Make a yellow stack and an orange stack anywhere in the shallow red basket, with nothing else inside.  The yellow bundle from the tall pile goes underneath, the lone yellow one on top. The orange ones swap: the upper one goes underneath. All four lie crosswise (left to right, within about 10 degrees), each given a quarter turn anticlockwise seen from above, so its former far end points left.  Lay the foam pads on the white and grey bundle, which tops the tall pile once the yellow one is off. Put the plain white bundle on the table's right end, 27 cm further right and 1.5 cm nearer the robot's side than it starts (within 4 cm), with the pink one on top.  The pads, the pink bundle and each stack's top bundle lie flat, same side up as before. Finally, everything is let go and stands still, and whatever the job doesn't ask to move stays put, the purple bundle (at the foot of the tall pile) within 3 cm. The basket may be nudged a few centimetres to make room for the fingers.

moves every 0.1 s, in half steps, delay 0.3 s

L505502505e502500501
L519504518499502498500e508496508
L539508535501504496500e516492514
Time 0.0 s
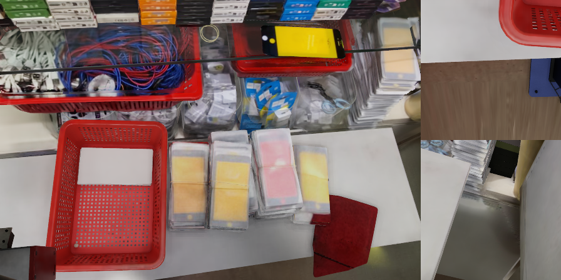C571 R660654249487536592593473523078e677621116 L445653241502600500599498511077e448632196

L557510549503504495500e524488520
L574512559501504496500e530484527
L591514567501506496500e538478533
L604514571503508495500e542474534
L616512570505510496500e547470535
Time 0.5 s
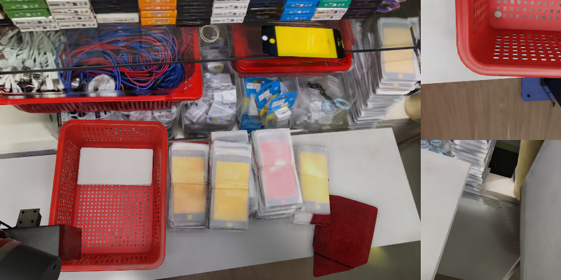C571 R660654249487536592593473523078e677621116 L455655250505600501600495508078e452629200

L624510566506510498500e551464536
L628510560506508498500e553460535
L627508555506508500500e555456533
L623506547507508502500e556452530
L615504541509506504500e555452527
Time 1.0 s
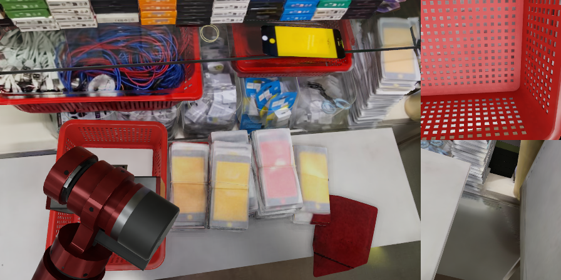C571 R660654249487536592593473523078e677621116 L486660269508600505600492501078e464621209

L605502536512506505500e553452521
L594498532512506505500e550454517
L578496528512504505500e547454512
L565496524512502505500e539460508
L551496521512502505500e533466506
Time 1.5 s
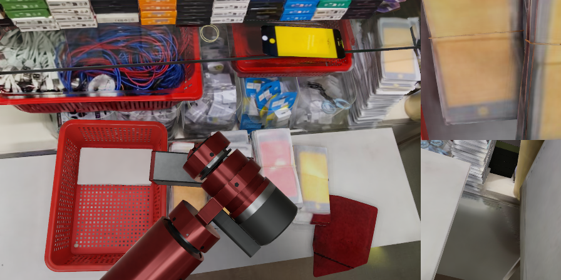C571 R660654249487536592593473523078e677621116 L518662281506599513600495495078e479609216

L538494517509502504500e526472503
L526494512507500502500e519480501
L515496508e511488501
L505498503e504496501
hold
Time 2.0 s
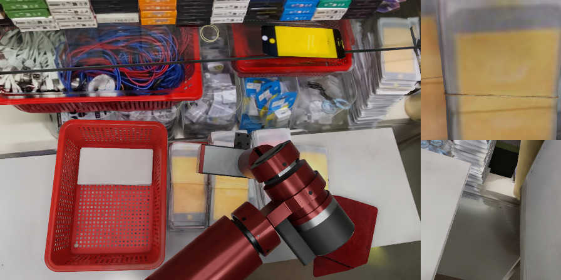C571 R660654249487536592593473523078e677621116 L532661287503597523600499492078e488599218

hold
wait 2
R501500502501502502500e501502502
R498500507498504507500e500508506
R497500513497506513500e497514513
R493498521498510521500e497520519
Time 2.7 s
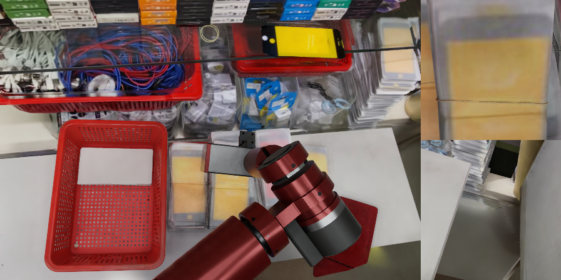C571 R660654249487536592594474523078e677622117 L533660288502597524600499493078e490598218

R492500525495516528500e497526526
R488498532497518534500e496532532
R485498535495518536500e496536538
R481498536493518541500e494538545
R476496540492520546500e493538552
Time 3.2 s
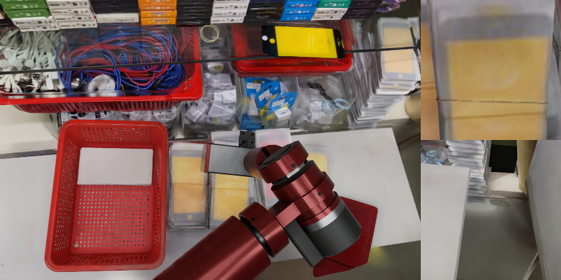C571 R659654254490537592599494513078e676627122 L533660288502597524600499493078e490598218

R472494541492522548500e492538556
R465492541492522548500e492538560
R463492539490520548500e493536564
R461488538488520549500e492534569
R458488536488520547500e490530571
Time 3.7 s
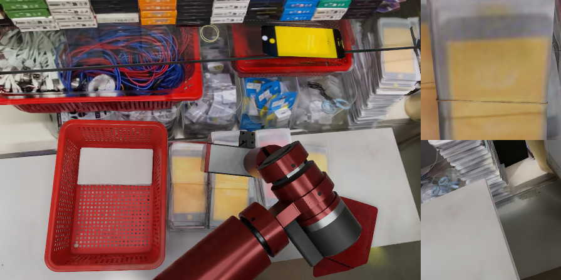C571 R654655263492541591594533493078e675636133 L533660288502597524600499493078e490598218

R456484535490520546500e490526571
R456484529487520545500e490522571
R457484524486518541500e490518571
R461482523487518537500e490514571
R462482521488518532500e490510569
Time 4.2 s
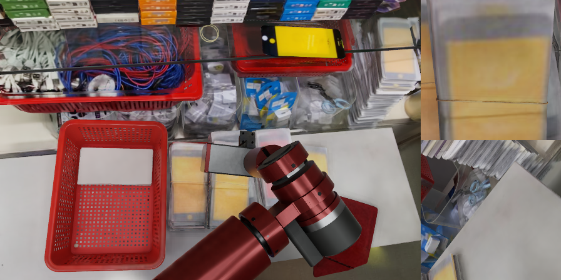C571 R642653272490550586561571466078e672644153 L533660288502597524600499493078e490598218

R465482516489518530500e491506565
R470482512488516526500e491502558
R474484509489514522500e492500554
R475482509493512519500e494498545
R483486507494510514500e496498538
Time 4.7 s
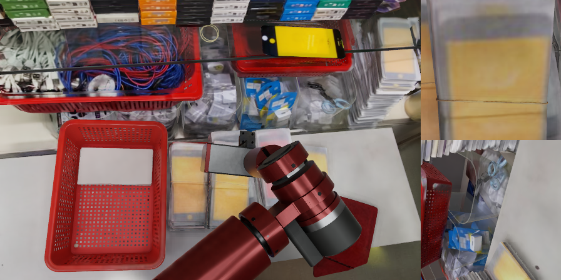C571 R633650277488557582529581449078e670647169 L533660288502597524600499493078e490598218

R487488506495510512500e496498530
R490492503498506509500e498498521
R494494502499502504500e499498511
Re498500507
hold
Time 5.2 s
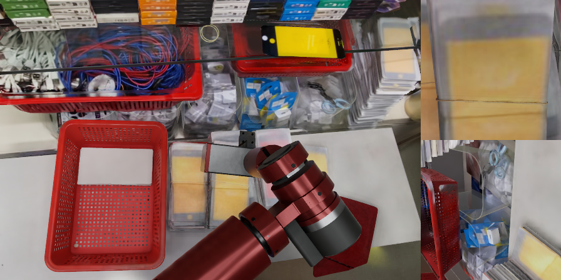C571 R627647278487561578508579439078e668647182 L533660288502597524600499493078e490598218

hold
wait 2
R498502501e499500502
R495506504497504503500e495500505
R488514509494508508500e489498513
R481518515493508512500e486498518
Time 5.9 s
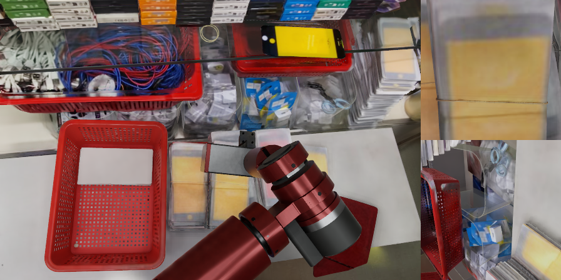C571 R627646278487562578507579439078e668647183 L533660288502597524600499493078e490598218

R478522518490510515500e484496525
R473524522486516518500e480494532
R469526525484518519500e475492536
R466528526483520521500e473490538
R462530527482524524500e472488541
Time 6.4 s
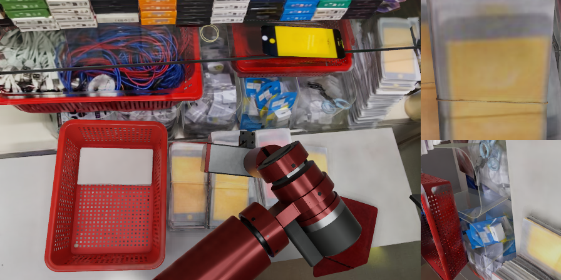C571 R622652282487566574493573432078e664646187 L533660288502597524600499493078e490598218

R460532528480526524500e470486541
R460530528480528524500e468482544
R457528526478530525500e467480546
R456526522476532525500e465476547
R458522520475534523500e463472545
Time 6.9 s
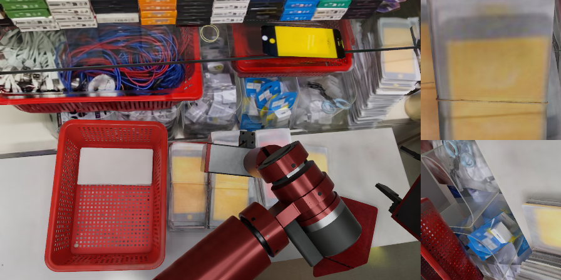C571 R612661289486576563461554426078e657643198 L533660288502597524600499493078e490598218

R457520518475536521500e463470545
R457516516477538521500e465466545
R460514513476538519500e465464541
R463512508476538517500e465462539
R466506503477540515500e466462536
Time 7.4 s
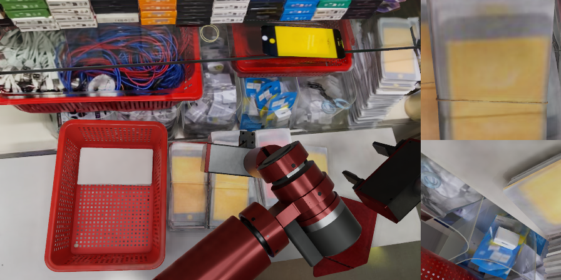C571 R602668293486586549430526434078e648636210 L533660288502597524600499493078e490598218

R469504500476540513500e468460534
R468502498478538510500e469460531
R472498497482536509500e472462526
R478496496483534507500e475464521
R481498493483532505500e474464519
